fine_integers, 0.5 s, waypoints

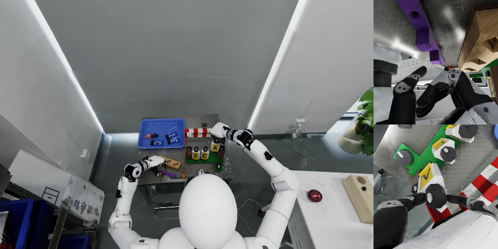R 542 -120 222, 10 3 -99, 76 65 10, 28, tips -5 111 212, -5 156 204, -15 117 145, -33 120 143, -51 125 142. L 444 190 41, -35 -66 -67, 87 -49 3, 30, tips 86 100 177, 88 160 182, 74 120 126, 90 121 117, 107 125 111. Camera -59 52 1117, 62 -1 -78, -1 -100 0
54217,-12023,22188,12839,27763,1159,2766,-492,11112,21178,-500,15640,20399,-1537,11663,14521,-3313,12023,14335,-5070,12454,14230,44429,18994,4133,21909,12634,-9549,2954,8631,9994,17669,8771,15979,18181,7434,12007,12619,8984,12067,11733,10737,12469,11081

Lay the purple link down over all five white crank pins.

54210,-12523,16188,12837,27826,1204,0,-505,11082,21187,-502,15591,20383,-1537,11663,14521,-3312,12023,14335,-5070,12454,14229,44491,18994,4131,21911,12640,-9544,3639,8628,10073,17655,8759,15906,18162,7433,12007,12617,8984,12067,11733,10733,12469,11076
